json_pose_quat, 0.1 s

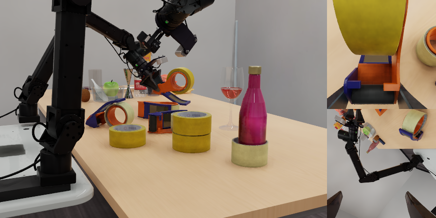R 305 -75 302, -5 93 -37, -70 -30 -65, 87. L 516 343 96, 52 -46 -72, -71 -70 -6, 60. Camera -103 -1048 288, 41 89 -18, 91 -42 0
{"right": {"position": [0.305, -0.075, 0.302], "rotation": [0.510, -0.772, 0.302, 0.231], "gripper": 0.087}, "left": {"position": [0.516, 0.343, 0.096], "rotation": [0.119, 0.850, -0.371, 0.355], "gripper": 0.060}}

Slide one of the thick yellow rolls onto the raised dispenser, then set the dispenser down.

{"right": {"gripper": 0.088}, "left": {"position": [0.523, 0.346, 0.072], "rotation": [0.162, 0.846, -0.365, 0.353], "gripper": 0.019}}
